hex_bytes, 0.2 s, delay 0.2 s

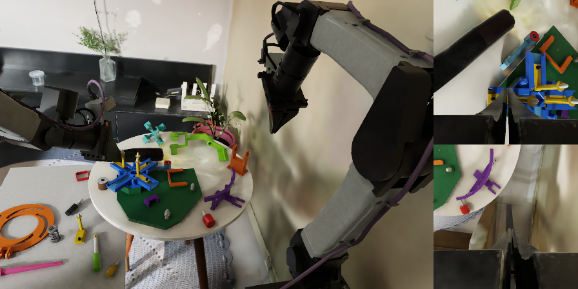R 160 322 586, -9 91 41, 98 0 22, 1. L -202 489 647, 63 47 62, 78 -34 -52, 1. Camera 560, 6 55 83, 99 -11 0

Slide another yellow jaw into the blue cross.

800800800800800800FA37EB845808800800800F9F
